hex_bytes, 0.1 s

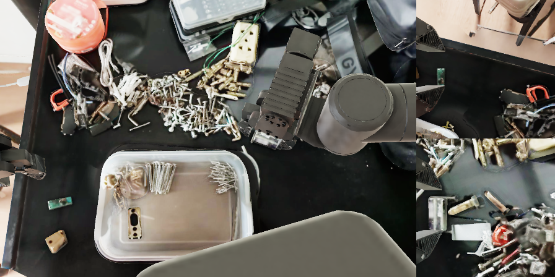R 113 773 196, 0 100 0, 92 0 -38, 56. L -308 689 110, 0 100 0, 98 0 22, 49. Camera 802, 0 97 24, 100 0 0

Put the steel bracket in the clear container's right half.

8067FE8158028078017A38008008008008008008B3
